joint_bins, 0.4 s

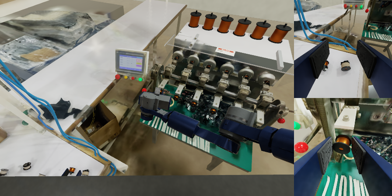R joints -44 113 30 -37 -33 67 88, 683 -65 238, 85 -24 -47, -27 -96 0, 32. L joints -9 -104 105 -127 32 -22 -7, 255 315 218, 93 -13 -34, -13 -99 0, 47. Torso joints 646. Base. Camera 119 -2 849, 65 1 -76, 0 -100 -2

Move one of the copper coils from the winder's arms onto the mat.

123 129 123 118 127 138 129 52 128 128 128 128 128 128 128 140 128 128 128 128
